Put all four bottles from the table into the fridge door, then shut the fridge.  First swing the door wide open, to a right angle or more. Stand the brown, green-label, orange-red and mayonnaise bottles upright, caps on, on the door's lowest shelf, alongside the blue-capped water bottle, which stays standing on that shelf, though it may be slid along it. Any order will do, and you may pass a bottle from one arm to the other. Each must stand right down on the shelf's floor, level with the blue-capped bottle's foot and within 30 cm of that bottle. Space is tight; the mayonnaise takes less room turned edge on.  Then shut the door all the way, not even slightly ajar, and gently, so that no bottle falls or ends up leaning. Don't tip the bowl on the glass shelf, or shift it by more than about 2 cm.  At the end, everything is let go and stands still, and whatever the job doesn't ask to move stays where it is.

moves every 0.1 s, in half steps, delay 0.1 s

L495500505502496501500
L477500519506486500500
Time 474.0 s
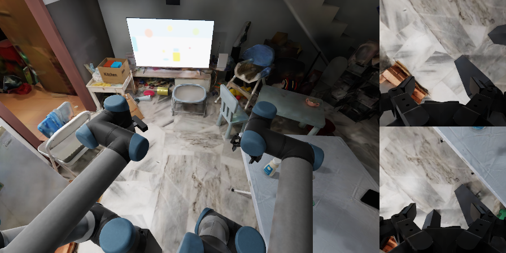C547 R566674353499600501568501427085 L436674358498600500571501429085

L449498538514470502500
L410498559522450502500
L366496577531430502500
L319492585538410504500
L272486583546392506500
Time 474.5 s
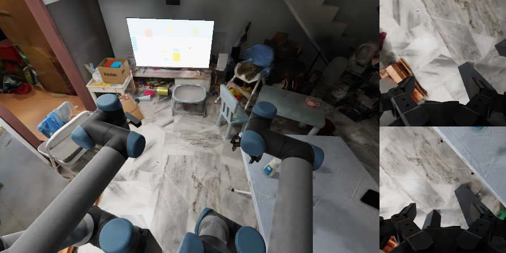C547 R566674353499600501568501427085 L427673365497600508582507444085

L224480569554378508500
L274484545542402507500
L245478521545394510500
L218472489548386513500
L272478480539408510500
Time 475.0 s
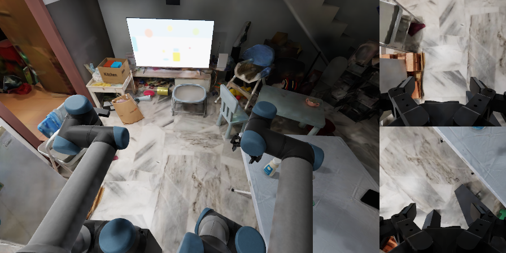C547 R566674353499600501568501427085 L393670375484595527598517498085

L238470449544398513500
L219462411548390514500
L275470419538412512500
L257464383542402515500
L256460350545398518500
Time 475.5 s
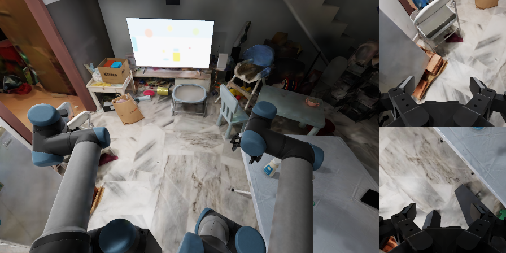C547 R566674353499600501568501427085 L354664368461586534584517552085

L310470372535420515500
L308466347537416518500
L324466335534418519500
L335466325534420519500
L359470333530428518500
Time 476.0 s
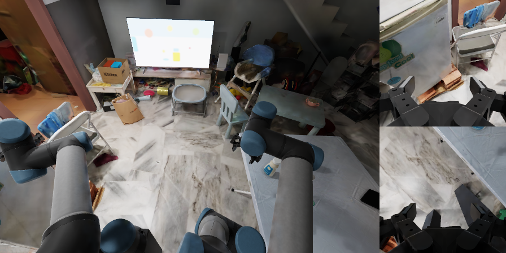C547 R566674353499600501568501427085 L323658348439574528550509586085

L395478363523444514500
L433488406516464508500
L461498442509478504500
L481504468504488501500
L492506483
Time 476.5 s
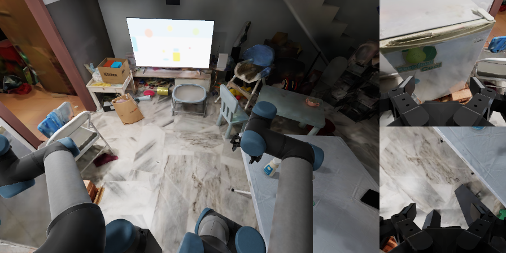C547 R566674353499600501568501427085 L308654330428567519526500597085

L496508491
L500508494
L499508496
L501506498
L501504498
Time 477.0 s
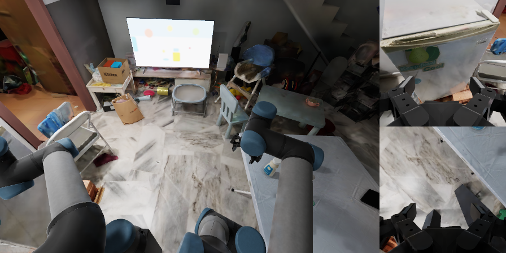C547 R566674353499600501568501427085 L307654329428567518523499597085

hold
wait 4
L489498510500504500500
L461496531499514498500
L418496561498526493500
L363498591498540491500
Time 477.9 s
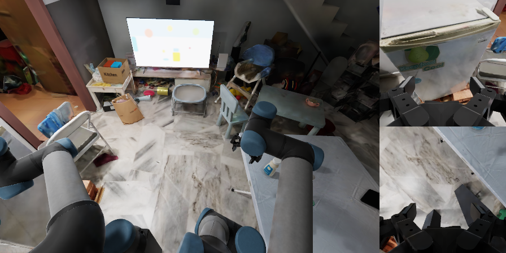C547 R566674353499600501568501427085 L306655329429568518525500597085

L311506608498554491500
L265518609502562494500
L305518582502552499500
L292532562503554503500
L295542540506552508500
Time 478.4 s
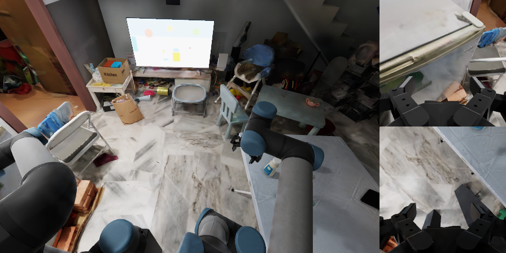C547 R566674353499600501568501427085 L280657344439571535549499587085

L304546524506548510500
L336542511506540510500
L385530503504528509500
L430518500504516507500
L461508500503508505500
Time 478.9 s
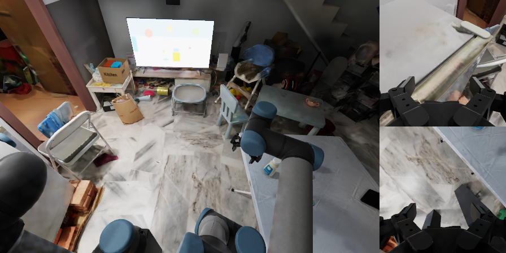C547 R566674353499600501568501427085 L255663348446568549567500574085

L479502501
L489498501
L493496502
L496496501
hold
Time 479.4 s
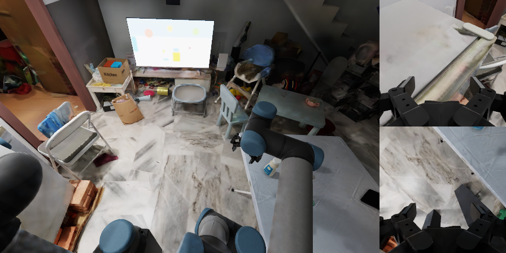C547 R566674353499600501568501427085 L251664348446567551569500572085

hold
hold
hold
hold
L502508501500500500460
L502514501500500500460
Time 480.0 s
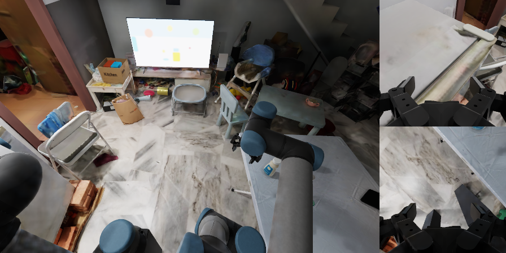C547 R566674353499600501568501427085 L251664348446567551569500572085

L502518501500500500460
L502522501
L502524501499500498460
L502524501499500498460
L502524501499500498460
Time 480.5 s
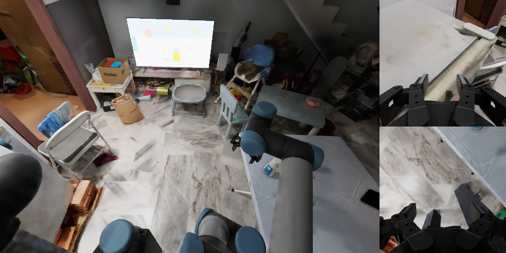C547 R566674353499600501568501427085 L251665348446566552569500572045

L502524501501500498460
L502522501500500500463
L502522501500500500476
L502520499500500500491
L502518499499500498495
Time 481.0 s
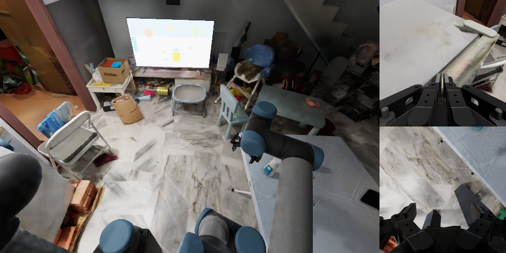C547 R566674353499600501568501427085 L251668348446566552569500572003

L502518499
L502516499
L502516499
L502516499
L502516499
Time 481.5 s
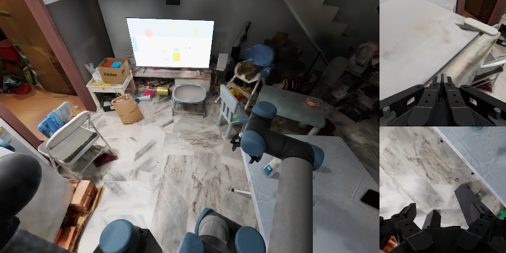C547 R566674353499600501568501427085 L251669348446567551569500572001

L502516499
L502516501
L502516501
L502516501
L502516501
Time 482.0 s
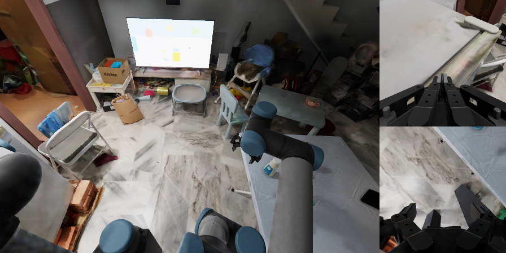C547 R566674353499600501568501427085 L251670348446567551569500572001

L502514499
L502512499
L502510501
L502510501
L502508501
L502508501
L502508501
L502508501
L502508501
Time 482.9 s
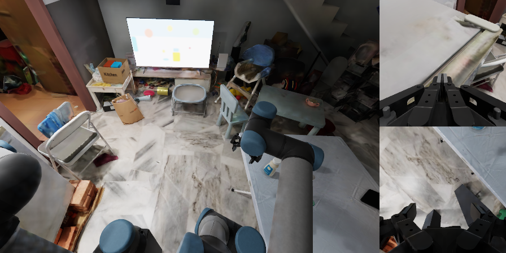C547 R566674353499600501568501427085 L251671348446567551569500572001

L502508501
L502508501
L502508501
L502508501
L502508501
R501502502 L502508501
R509506506501500496500 L502508501
R519514515502502494500 L502508501
R532524527503502488500 L502508501
R546534539505504483500 L502508501
R559544550506504479500 L502508501
R570554557507506473500 L502508501
R580562564510506470500 L502508501
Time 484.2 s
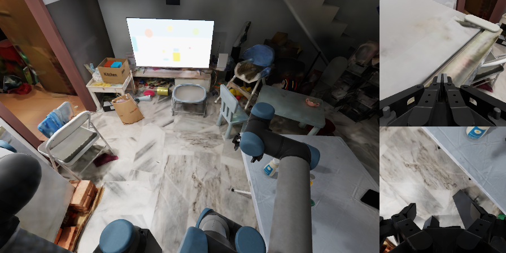C547 R571678357505600502567498426085 L251671348446567551569500572001

R587568570511508466500 L502508501
R591572571512510462500 L502508501
R595574572514512460500 L502508501
R596576568515514458500 L502508501
R593576563518514455500 L502508501
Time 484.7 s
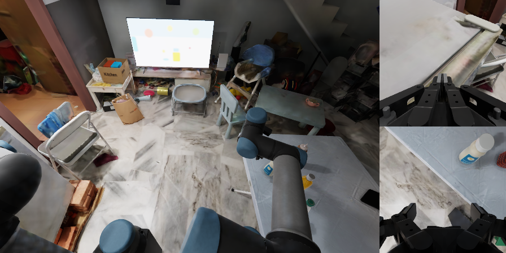C547 R584688367523597507563490423085 L251671348446567551569500572001

R591574557520516456500 L502508501
R586570549520518454500 L502508501
R581564539522520454500 L502508501
R573558529525520453500 L502508501
R566552517527522453500 L502508501
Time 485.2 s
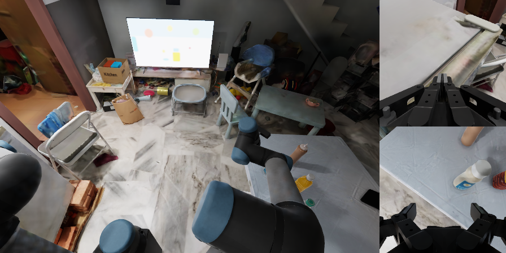C547 R598699375546588513553485416085 L251671348446567551569500572001

R559546505526522455500 L502508501
R551538493528522458500 L502508501
R544532482527522459500 L502508501
R536524474528522462500 L502508501
R527518466528522464500 L502508501
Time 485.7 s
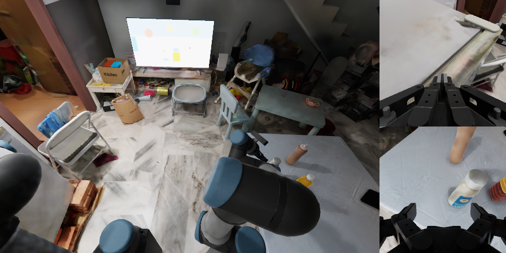C547 R607706376566573518539486409085 L251671348446567551569500572001

R521512458527522466500 L502508501
R516508455527520468500 L502508501
R511504451524520471500 L502508501
R508500453523518475500 L502508501
R504498453520516478500 L502508501
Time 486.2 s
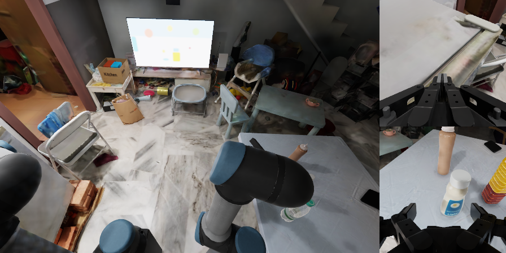C547 R610708370580557518527493404085 L251671348446567551569500572001

R502496459517514482500 L502508501
R500496467514510485500 L502508501
R500498475509508490500 L502508501
R500498485506504493500 L502508501
R498500491 L502508501
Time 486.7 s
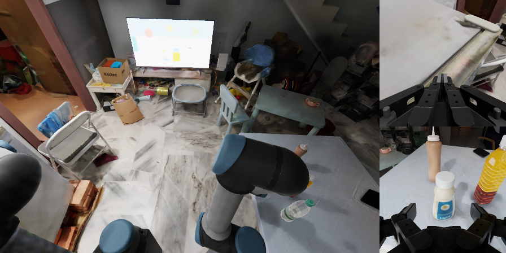C547 R611707364586548517520499402085 L251671348446567551569500572001

R499500496 L502508501
L502508501
L502508501
L502508501
L502508501
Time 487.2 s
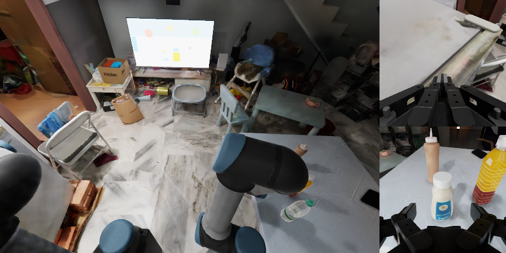C547 R611707364587547517520500402085 L251671348446567551569500572001

L502508501
L502508501
L502508501
L502508501
L502508501
L502508501
L502508501
R504506501 L514506502
R508514502 L526506505
R510520503 L535506507
R514524504 L546506508
R515528504 L549506511
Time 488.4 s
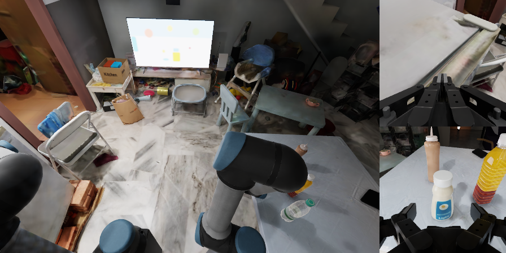C547 R611709364587547517520500402085 L253671348446567551569500573001

R515528504 L551504511
R517528505 L553504512
R515528504 L551504511
R517528505 L550504513
R517528505 L550504515
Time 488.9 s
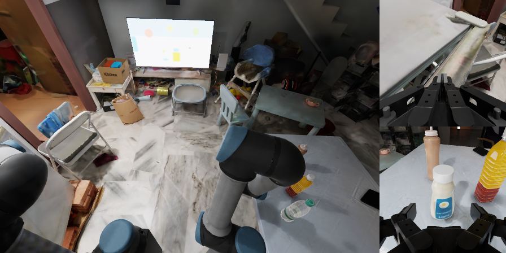C547 R613713364587547517520499402085 L260671349446567551569500573001

R517528505 L549504517
R517528505 L549504519
R517528505 L551504519
R517528505 L550504521
R517528505 L550504521
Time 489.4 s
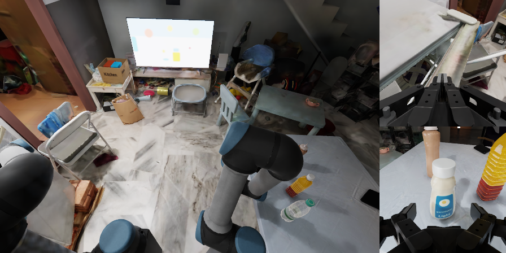C547 R615717365586547517520499402085 L266671352446567551569500573001

R517526505 L548504521
R521524506 L546504522
R523522506 L545504524
R525520507 L545504526
R528520505 L544504528
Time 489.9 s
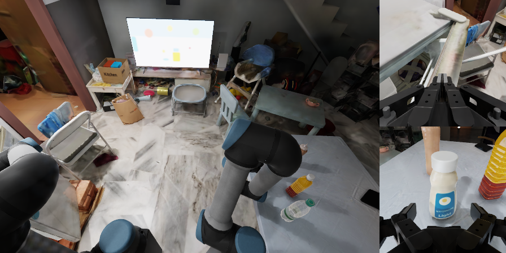C547 R618721365586547517520499402085 L273671355446567551569500573001

R528520505 L544504528
R530518506 L544504530
R530518506 L544504530
R528518505 L542504529
R528516505 L541504531
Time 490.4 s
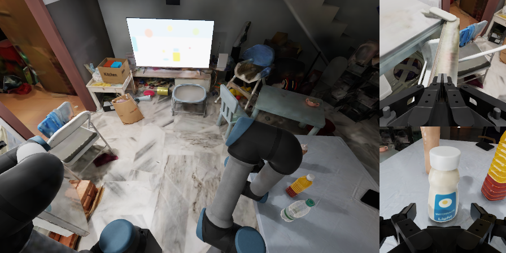C547 R621724366586547517520499402085 L279671359446567551569500573001

R530516506 L539504533
R530516506 L539504535
R531516506 L538504537
R531516506 L538504537
R531514506 L538504539
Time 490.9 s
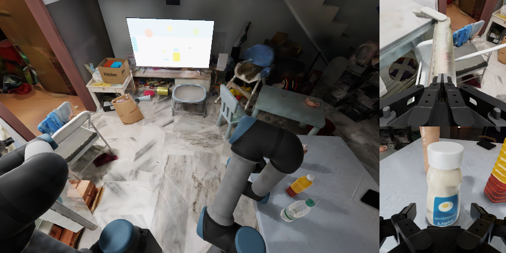C547 R625727367586547517520499402085 L284670364446567551569500573001

R531514506 L538504539
R530514506 L536504536
R524510504500500500460 L536504538
R518506503500500500460 L533504540
R512504501500500500460 L530504543
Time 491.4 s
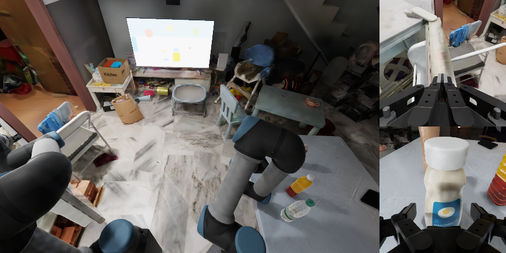C547 R629729368586547517520499402085 L289670370446567551569500573001

R508502500 L530504545
R506500502502502501460 L530504545
R504500501502502501460 L528504544
R502500501502502501460 L527504546
R502500501500500500460 L528504544
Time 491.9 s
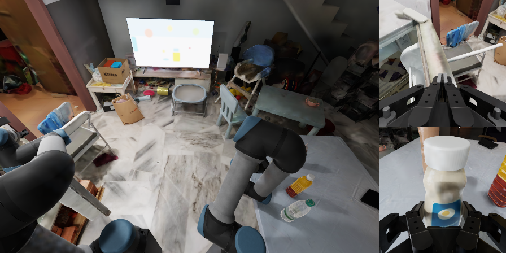C547 R630729368586547517520500402057 L293670376446567551569500573001

R500494500500500500460 L525504546
R500488500 L523504547
R498480499 L520504549
R498474499 L518504550
R498470499 L518504552
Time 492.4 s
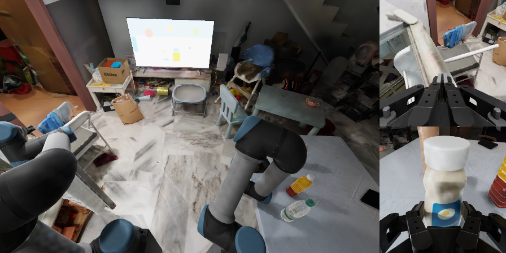C547 R630728368586547517520500402057 L296670382446567551569500573001

R498468499 L516504552
R499468498 L516504552
R499468498 L516504550
R499468498 L514504551
R498468499 L511504552
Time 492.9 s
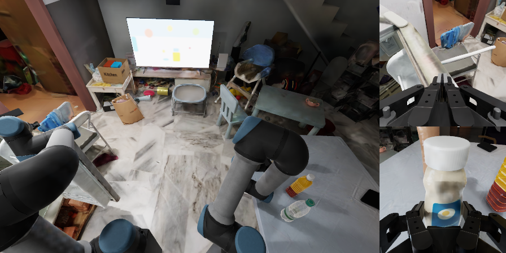C547 R630724368586547517519500402057 L298670389446567551569500573001

R498468499 L509506554
R498468499 L507506553
R496468499 L507506553
R497466497 L505506553
R497466497 L505504553
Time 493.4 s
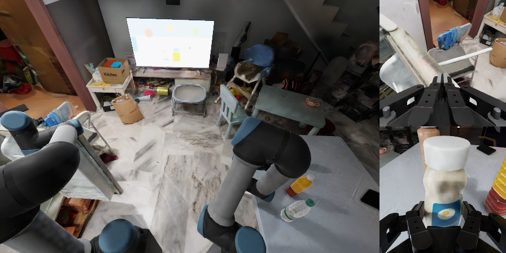C547 R630720368586547517519500402057 L298670397446567551569500573001

R497468497 L505504551
R496468499 L503506550
R498468499 L501506552
R498468499 L499506553
R498468499 L497506553
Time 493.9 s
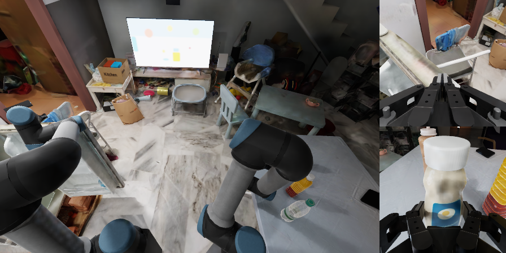C547 R630716368586547517519500402057 L298670404446567551569500573001

R498468499 L496506555
R498466499 L495506552
R498466499 L495506552
R498466499 L495506550
R498474499 L493506550
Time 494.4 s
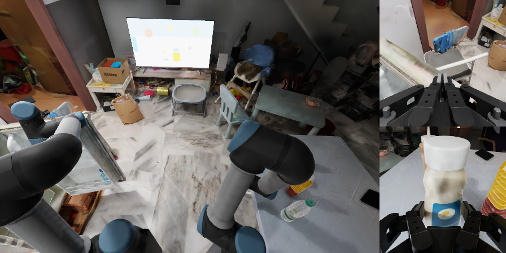C547 R630712368586548517519500402057 L297670411446567551569500573001

R498480499 L491506549
R498486499 L489506551
R498490499 L487506550
R498492499 L485506552
R498494499 L485506552
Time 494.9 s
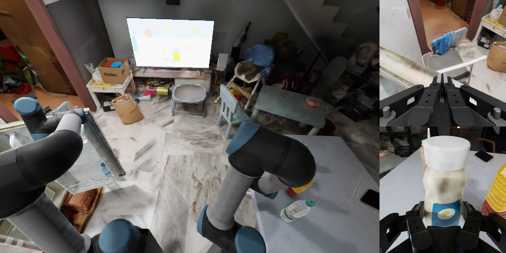C547 R630710368586548517519500402057 L295670418446567551569500573001

R498494499 L485506550
L486506548
L490506537
L495498528500502500540
L499490518500502500540
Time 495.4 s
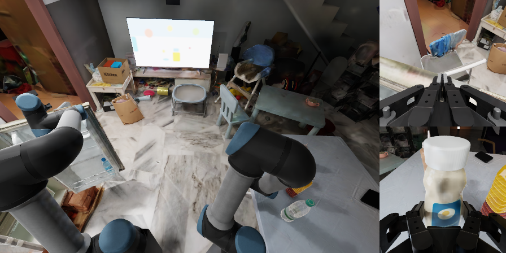C547 R630709368587547517520500402057 L292670424446567551569500573001

L503482511500502500540
L502476507500502500540
L503474505500502500540
L503470505500500500540
L503470505500500500527
